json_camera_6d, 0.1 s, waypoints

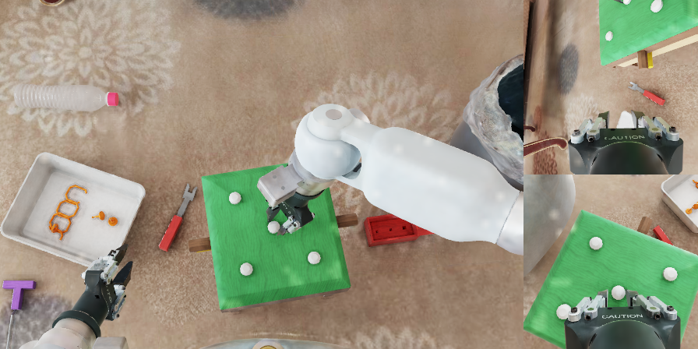R 25 94 1053, -23 47 85, -55 -78 29, 29. L -229 139 983, 18 -46 87, 11 89 44, 36. Camera 1238, 0 -34 -94
{"right": {"position": [0.025, 0.094, 1.053], "rotation": [-0.799, 0.405, -0.443, -0.555, -0.781, 0.286], "gripper": 0.029}, "left": {"position": [-0.229, 0.139, 0.983], "rotation": [0.977, -0.017, -0.213, 0.112, 0.889, 0.443], "gripper": 0.036}}

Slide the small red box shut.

{"right": {"position": [0.078, 0.074, 1.032], "rotation": [-0.800, 0.404, -0.444, -0.552, -0.786, 0.279], "gripper": 0.009}, "left": {"position": [-0.229, 0.139, 0.983], "rotation": [0.977, -0.016, -0.214, 0.112, 0.890, 0.442], "gripper": 0.037}}
